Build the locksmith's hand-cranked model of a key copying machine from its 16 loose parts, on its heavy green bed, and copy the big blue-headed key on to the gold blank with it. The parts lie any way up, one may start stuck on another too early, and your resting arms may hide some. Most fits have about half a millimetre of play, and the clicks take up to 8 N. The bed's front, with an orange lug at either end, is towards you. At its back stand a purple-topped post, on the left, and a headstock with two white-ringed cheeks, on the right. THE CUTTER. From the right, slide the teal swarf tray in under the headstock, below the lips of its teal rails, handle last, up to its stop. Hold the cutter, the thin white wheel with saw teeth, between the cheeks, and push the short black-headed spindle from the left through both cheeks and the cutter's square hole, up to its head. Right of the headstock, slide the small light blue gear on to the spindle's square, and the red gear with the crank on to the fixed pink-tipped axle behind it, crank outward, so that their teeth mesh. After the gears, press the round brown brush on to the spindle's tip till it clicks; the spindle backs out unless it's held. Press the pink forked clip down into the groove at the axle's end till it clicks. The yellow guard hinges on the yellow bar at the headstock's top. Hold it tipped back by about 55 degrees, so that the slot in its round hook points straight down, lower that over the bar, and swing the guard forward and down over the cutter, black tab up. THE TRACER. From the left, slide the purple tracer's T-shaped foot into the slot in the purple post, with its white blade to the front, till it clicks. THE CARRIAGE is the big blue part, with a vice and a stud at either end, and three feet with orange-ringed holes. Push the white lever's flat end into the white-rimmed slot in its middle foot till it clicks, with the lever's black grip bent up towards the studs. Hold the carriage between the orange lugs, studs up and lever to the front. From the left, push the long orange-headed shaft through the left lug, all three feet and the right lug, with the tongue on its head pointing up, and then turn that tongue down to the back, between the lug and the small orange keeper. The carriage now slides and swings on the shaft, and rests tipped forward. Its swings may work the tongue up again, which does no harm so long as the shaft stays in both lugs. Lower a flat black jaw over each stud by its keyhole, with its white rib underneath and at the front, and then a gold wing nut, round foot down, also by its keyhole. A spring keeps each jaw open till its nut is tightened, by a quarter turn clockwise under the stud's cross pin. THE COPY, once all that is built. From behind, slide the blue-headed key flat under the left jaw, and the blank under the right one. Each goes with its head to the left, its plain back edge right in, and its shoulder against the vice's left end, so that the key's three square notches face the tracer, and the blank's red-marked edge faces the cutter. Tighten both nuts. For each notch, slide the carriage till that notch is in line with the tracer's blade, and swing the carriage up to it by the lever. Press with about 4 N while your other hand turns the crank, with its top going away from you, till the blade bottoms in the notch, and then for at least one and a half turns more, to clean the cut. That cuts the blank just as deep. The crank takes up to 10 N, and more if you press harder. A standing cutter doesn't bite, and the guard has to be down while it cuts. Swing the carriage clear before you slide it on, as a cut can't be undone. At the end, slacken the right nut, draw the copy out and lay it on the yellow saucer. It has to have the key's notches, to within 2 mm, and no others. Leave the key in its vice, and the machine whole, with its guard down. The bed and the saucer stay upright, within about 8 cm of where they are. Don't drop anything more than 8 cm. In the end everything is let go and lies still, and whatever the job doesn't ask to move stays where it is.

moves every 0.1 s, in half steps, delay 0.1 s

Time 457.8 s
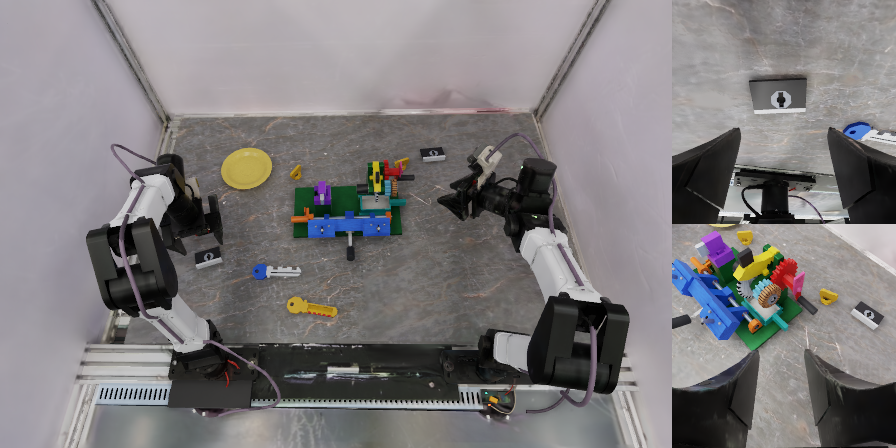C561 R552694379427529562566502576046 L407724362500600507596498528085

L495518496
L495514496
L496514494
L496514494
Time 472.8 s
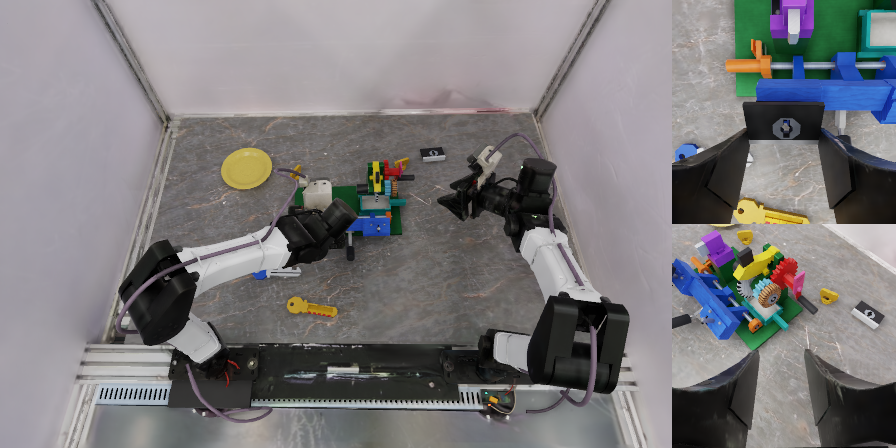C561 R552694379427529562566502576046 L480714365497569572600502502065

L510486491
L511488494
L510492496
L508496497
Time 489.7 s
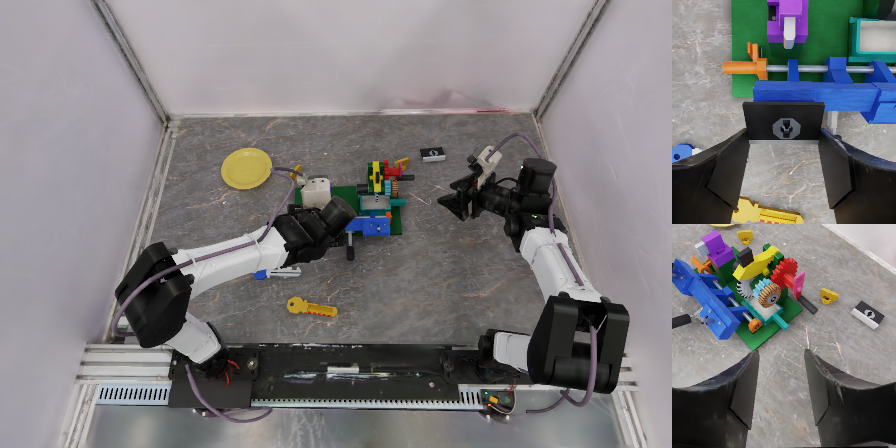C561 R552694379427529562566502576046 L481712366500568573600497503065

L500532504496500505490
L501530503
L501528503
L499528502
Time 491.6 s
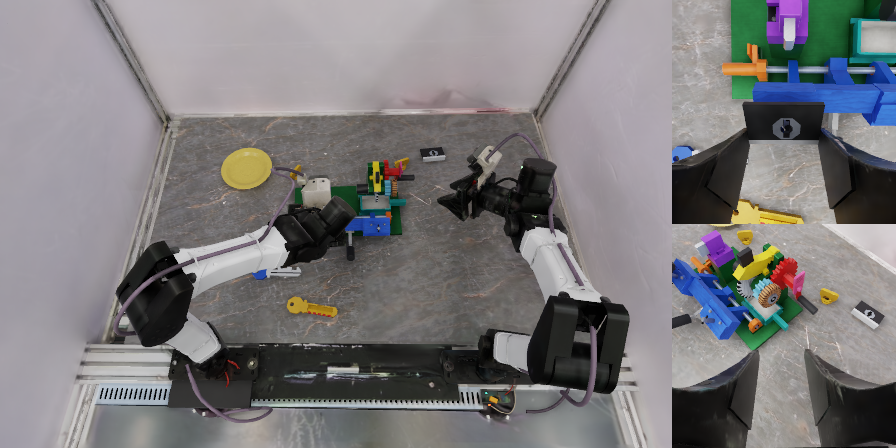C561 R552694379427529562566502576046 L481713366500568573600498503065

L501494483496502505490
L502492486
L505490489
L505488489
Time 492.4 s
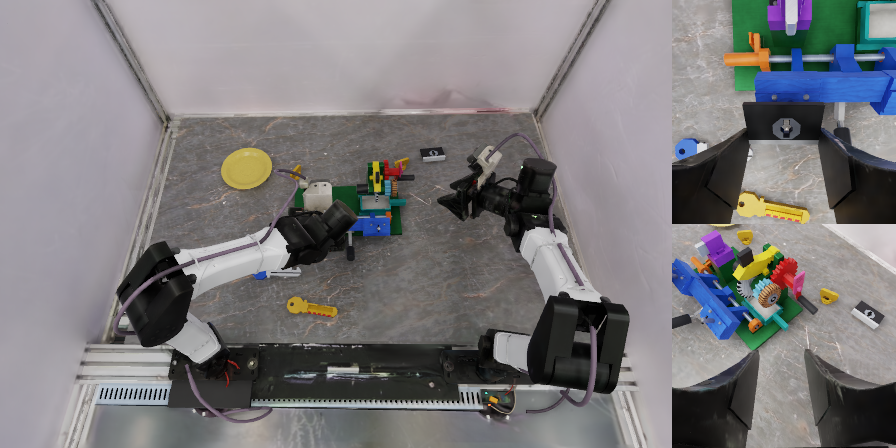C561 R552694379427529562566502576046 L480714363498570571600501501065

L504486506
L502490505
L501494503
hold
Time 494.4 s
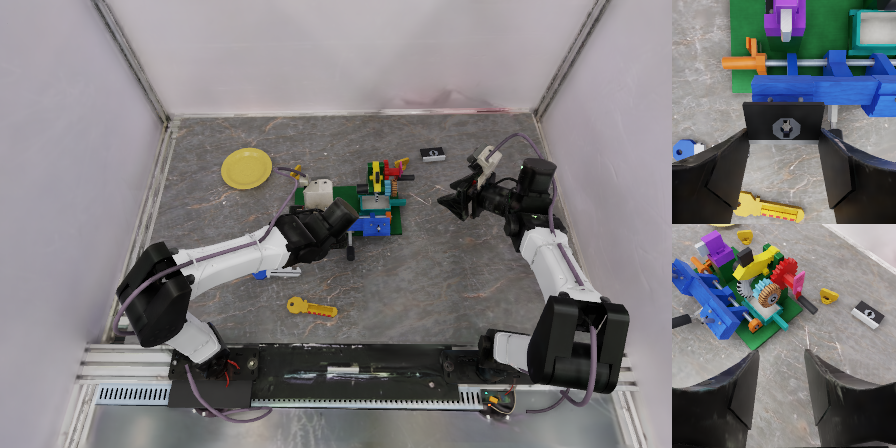C561 R552694379427529562566502576046 L482712364499569572600499502065

L498506499
L496508498
L496508498
L496508498
L496508498
L498510499
L498512499
L498512499
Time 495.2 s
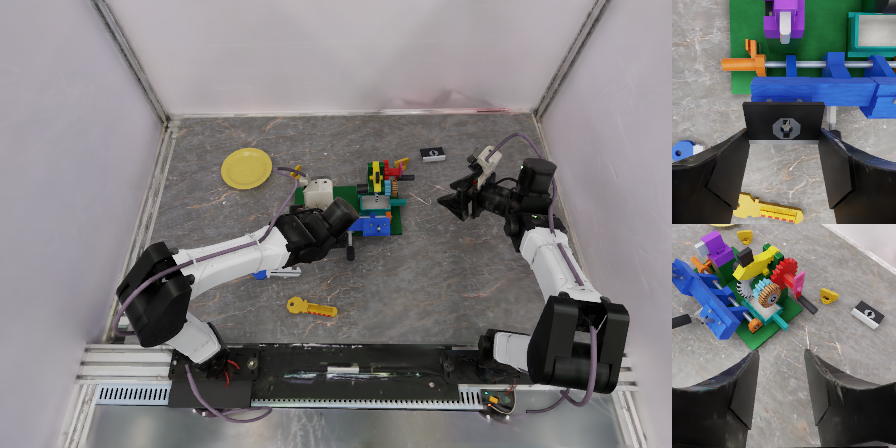C561 R552694379427529562566502576046 L482712364500569572600499502065

L496510498
L496508498
L496506498
L496506498
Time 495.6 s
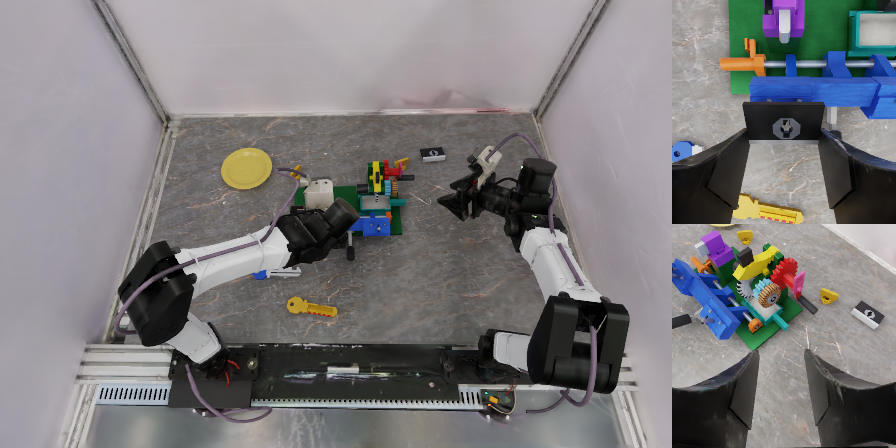C561 R552694379427529562566502576046 L482713364499569572600499502065

L498504499
L498504499
hold
hold
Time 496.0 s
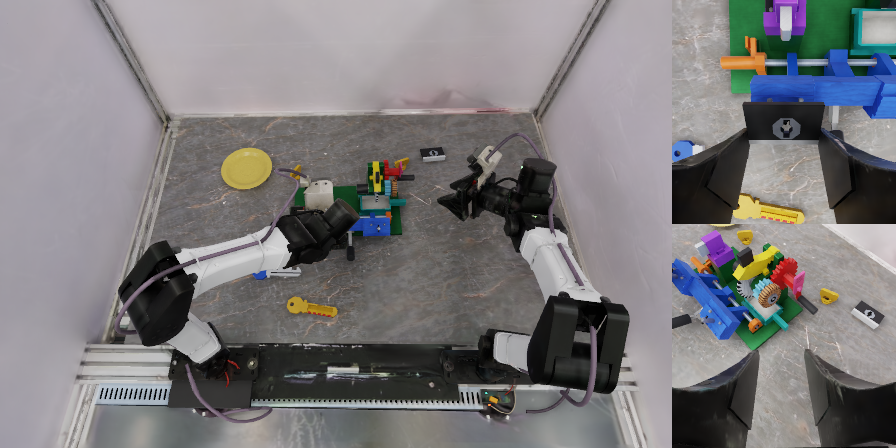C561 R552694379427529562566502576046 L482713364499570572600500502065

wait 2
L498502504501504503490
L497504507501510507490
L497506507501508507490
L499506506500508504490
L501506507
L499506506
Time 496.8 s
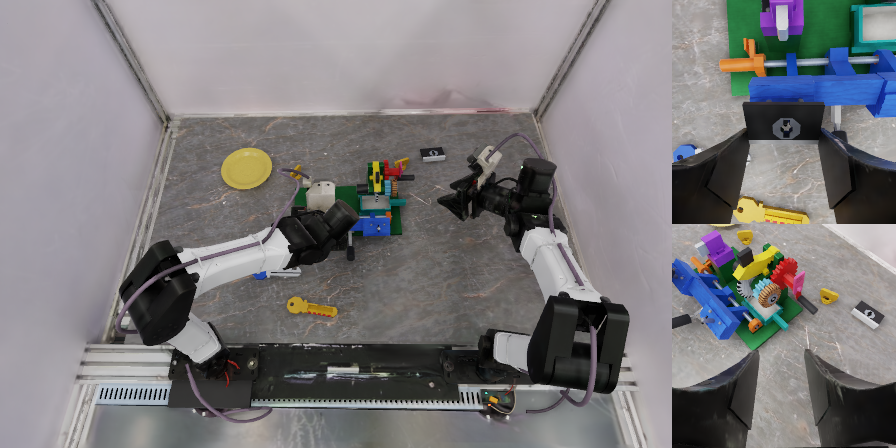C561 R552694379427529562566502576046 L482714365500569572600502498065

L499506506
L499506506
L499506506
L499506506
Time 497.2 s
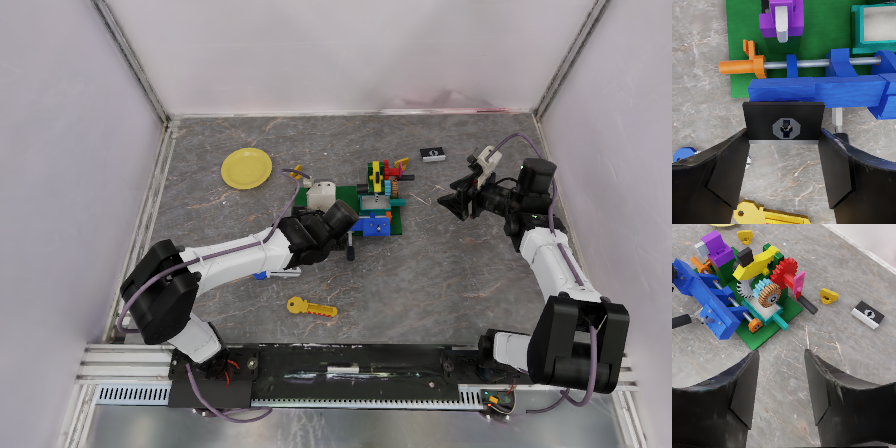C561 R552694379427529562566502576046 L482715365500569573600503498065

L499508506498498499490
L501510507497496497490
L502508505
L502504505
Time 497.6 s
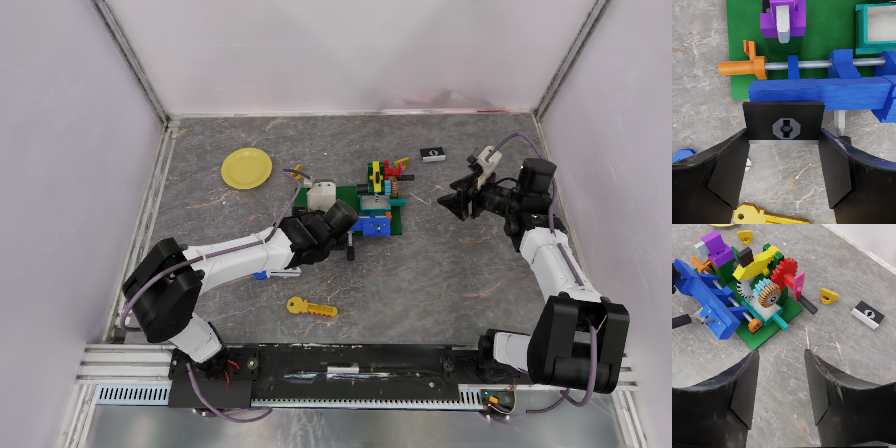C561 R552694379427529562566502576046 L481716366499569572600503499065

L503500503
hold
hold
hold
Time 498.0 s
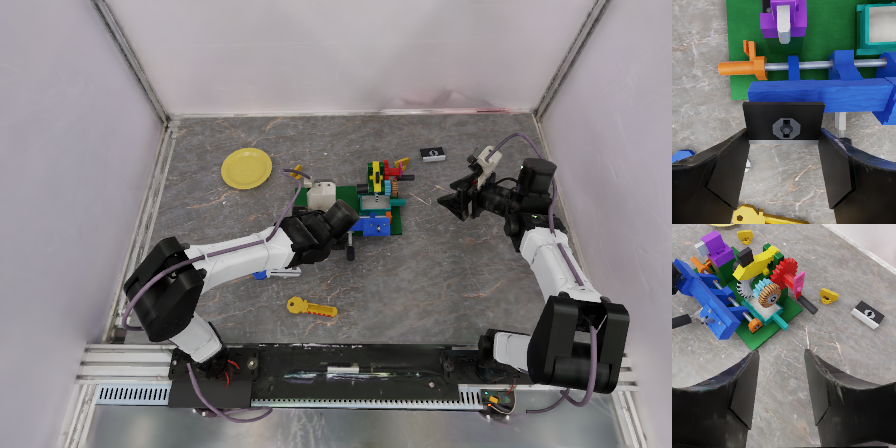C561 R552694379427529562566502576046 L481717366498569572600503499065

hold
hold
hold
hold
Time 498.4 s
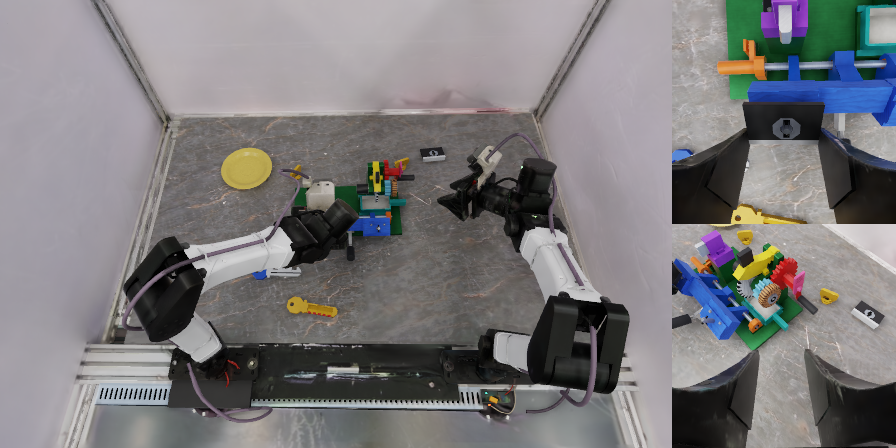C561 R552694379427529562566502576046 L481717366499569572600502500065

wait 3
L501498503
L501500503501500498490
L503502503501498498490
L503504503
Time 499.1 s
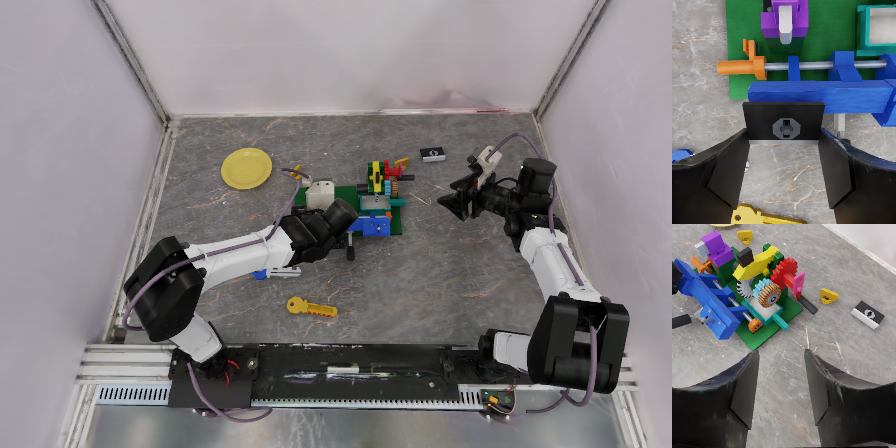C561 R552694379427529562566502576046 L481717366499570572600502500065

L502504505502496496490
L502504505502496496490
L501506507
L501510509
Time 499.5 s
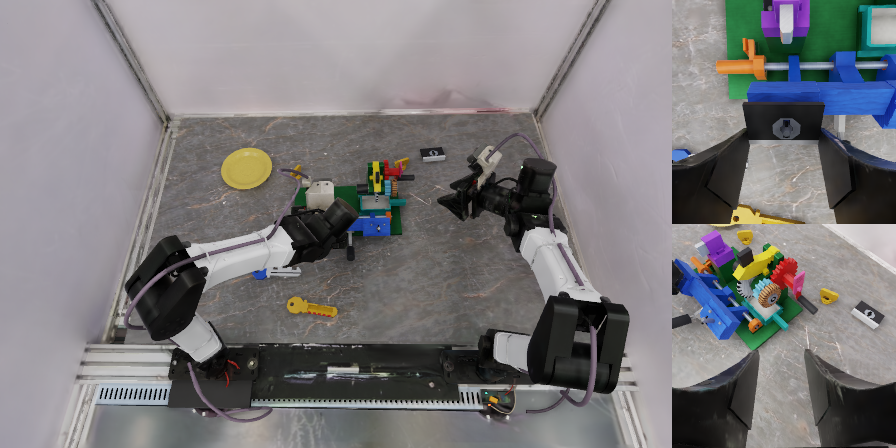C561 R552694379427529562566502576046 L481718367498570571600501501065

L501508507
L502506505
L501504503
hold
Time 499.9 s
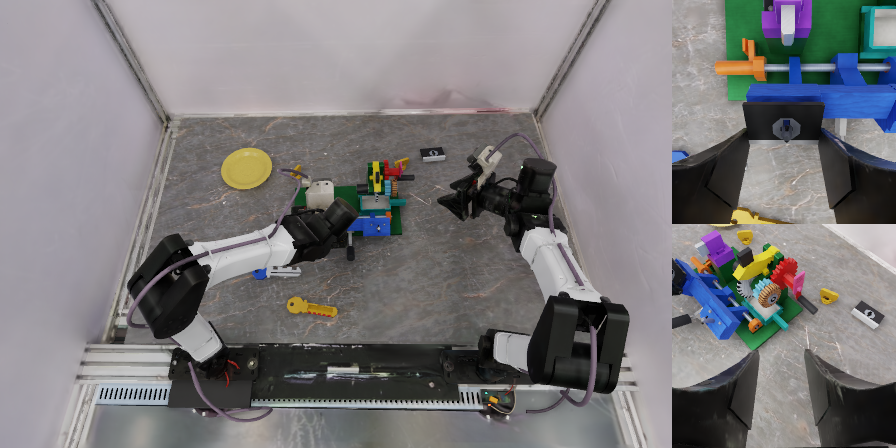C561 R552694379427529562566502576046 L481718367498570571600501502065

hold
hold
hold
hold
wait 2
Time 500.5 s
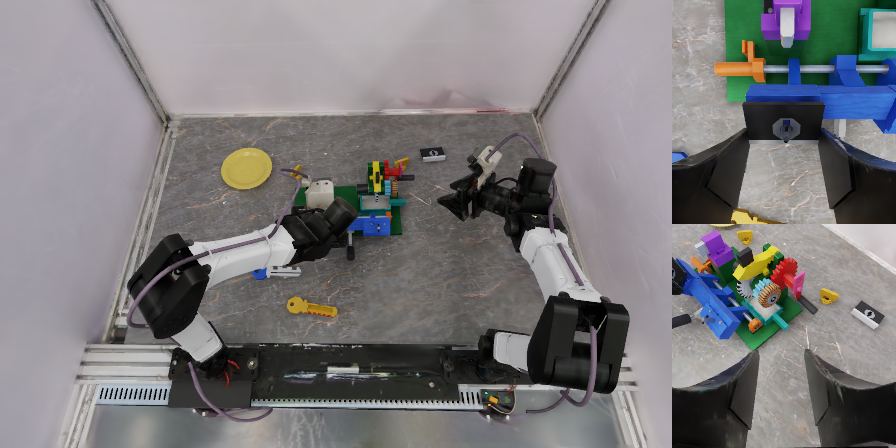C561 R552694379427529562566502576046 L481718368498570571600500502065

hold
hold
L500502500503500499517
L500502500503500499517
L500502500503500499517
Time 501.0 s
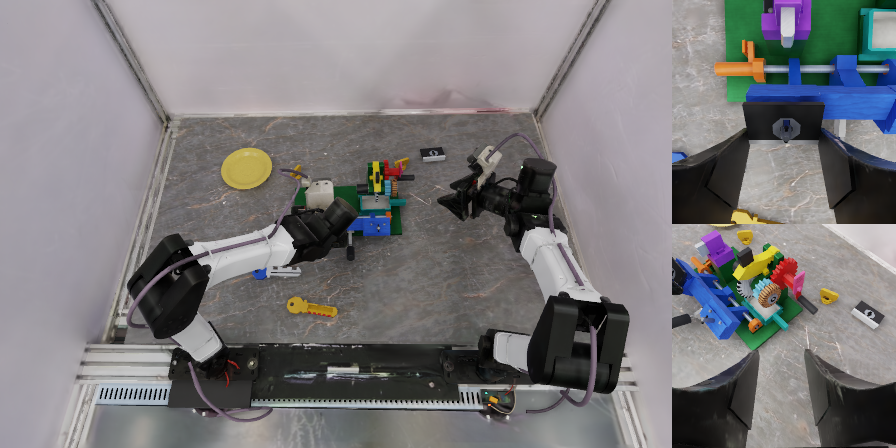C561 R552694379427529562566502576046 L482718368499570572600499502071

L489504500
L487504501
L485504500
L485506500
L485504500
L485504500
L485504500499498506500
L485504500499498506500
L485504500499498506500
L485504500499498506500
L485504500499498506500
L485504500499498506500
L487504501499498506500
L485504500499498506500
L485504500499498506500
L485504500499498506500
L485504500499498506500
R503502523494508498540 L494482489498500504500
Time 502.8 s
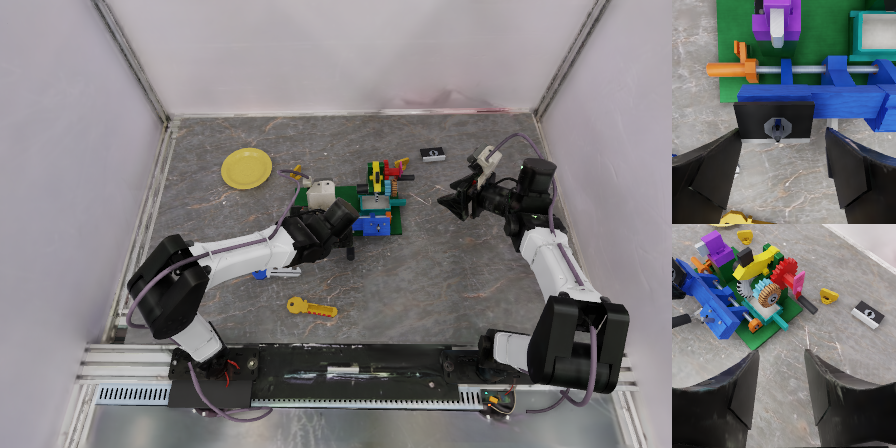C561 R552694379427529562566502576046 L483718368501569572600497501080

R509506545488514497540 L502460479499504502500
R514510573483522495530 L490448483492510499500
R518510590479528493500 L480436491486516496500
R514510573481526494500 L481434498487516495500
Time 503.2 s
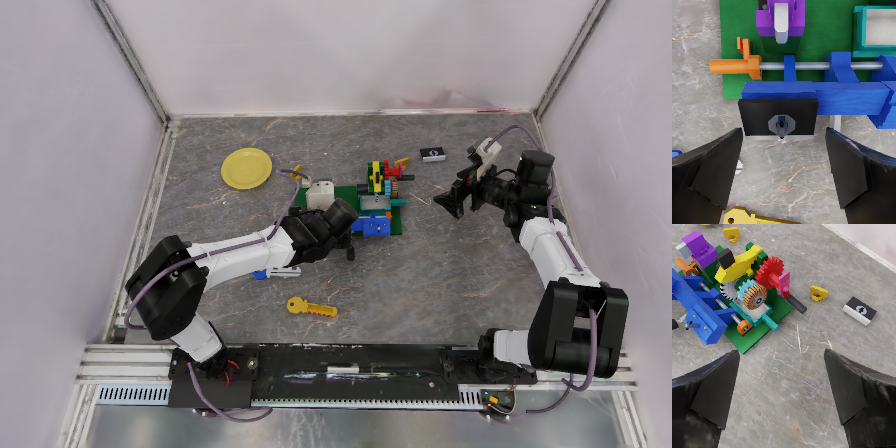C561 R554695386431533565570504572086 L482717366501571571600498500081

R514516573481530494500 L472452510486524492500
R515520576479532493500 L467474510483532493500
R515522582479532493500 L465488511482538492500
R514526589479534493500 L462488512488542488500
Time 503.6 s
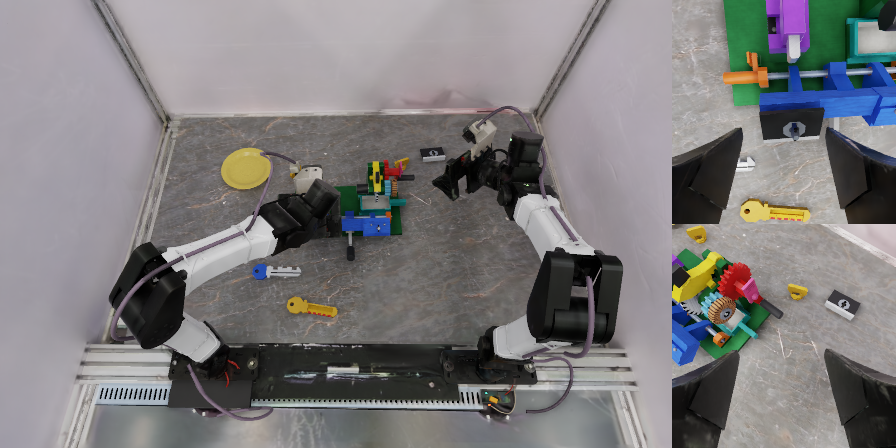C561 R556698398441540570578507563086 L477711370509574567600492495081

R515530587480536491500 L468490508491548485500
R513530582482536492500 L472490504495548485500
R511536583482538492500 L475480507503550484500
R511538583482538490500 L477474508508550482500
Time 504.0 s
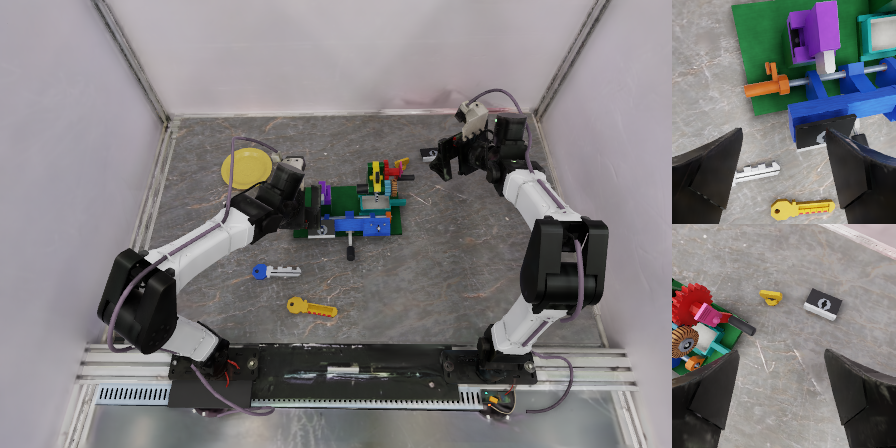C561 R557703411452549573586508550086 L469711375522577561598485484081

R510538578484536491500 L478472506511548483500
R508542577485538489500 L475466507516548483500
R509546576487540490500 L478462506520548483500
R506544572488538488500 L481462503522546483500
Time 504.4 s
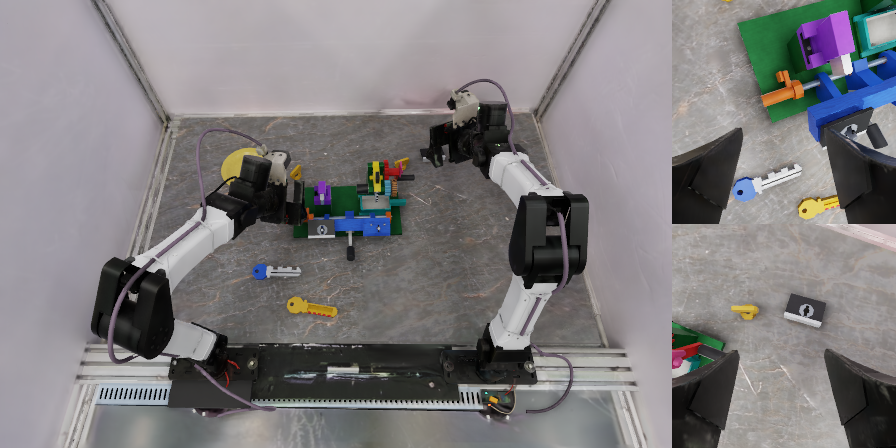C561 R558709423466557575593507536086 L462710378536573559593479469081

R504548571489538489500 L478458501529546484500
R503552571490540487500 L475454498533548484500
R503542555493534491500 L483458495530542487500
R501540544495528491500 L480450496536542487500
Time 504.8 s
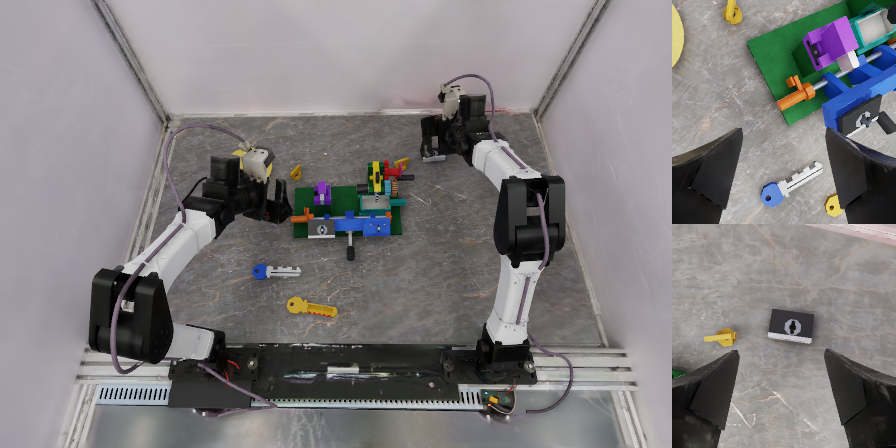C561 R558718434480562576597504522086 L454707380548564560587477456081

R502538531496522494500 L481446494541544489500
R503532529500516496500 L470444489546546489500
R500530526502512496500 L466442488547542492500
R497520518503508499500 L485450485540538493500
